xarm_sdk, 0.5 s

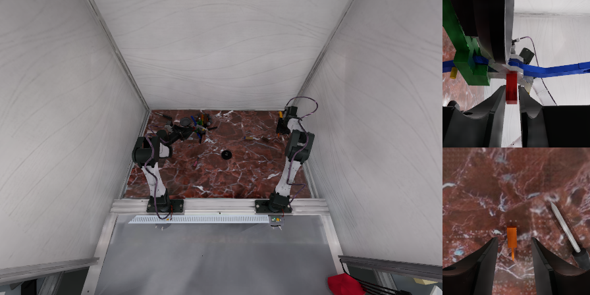R 510 -438 34, 49 -12 -86, -22 -98 1, 36. L 439 183 149, 72 -69 2, 2 6 100, 11. Camera -178 4 964, 51 -1 -86, 0 -100 1
right.set_servo_cartesian([510.2, -437.8, 34.0, 179.5, -30.6, -12.3])
right.set_gripper_position(342)
left.set_servo_cartesian([439.3, 182.6, 149.0, 88.6, 3.2, 46.1])
left.set_gripper_position(107)

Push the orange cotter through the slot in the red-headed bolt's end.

right.set_servo_cartesian([509.9, -434.3, 18.1, 180.5, -30.1, -11.2])
right.set_gripper_position(345)
left.set_servo_cartesian([437.6, 179.7, 150.8, 88.2, 2.9, 44.8])
left.set_gripper_position(1)
